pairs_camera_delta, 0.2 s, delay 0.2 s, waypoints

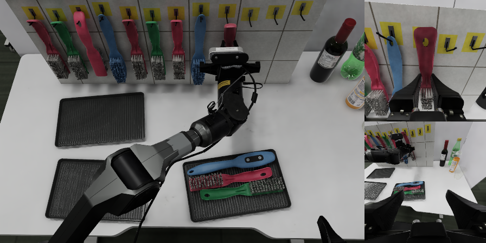R 304 180 565, -12 -55 83, 99 -6 11, 99. L 119 -192 801, 6 -84 53, 100 2 -9, 22. Camera 853, -3 -46 -89

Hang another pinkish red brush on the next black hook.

R: position x=+0 y=+0 z=+0 rotation rx=+0.0 ry=+0.1 rz=+0.0 | L: position x=-8 y=-3 z=+7 rotation rx=-0.1 ry=+0.0 rz=-1.3 grip=-22
